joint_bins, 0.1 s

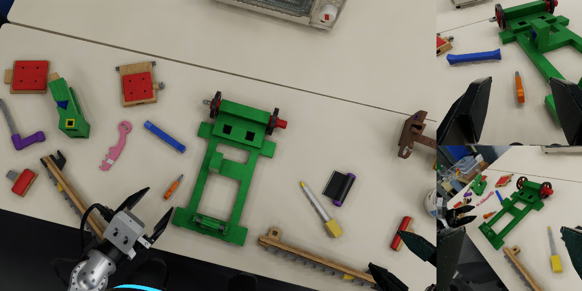R joints 29 -80 -54 9 75 44 83, 203 -271 216, 51 82 -26, 67 -57 -47, 81. L joints 28 17 -9 -58 1 30 -12, 212 89 60, 88 -39 -28, -43 -90 -9, 52. Camera 143 -40 808, 25 6 -97, 23 -97 0

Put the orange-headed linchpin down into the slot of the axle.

128 128 128 128 128 128 128 255 125 166 119 128 93 123 175 165
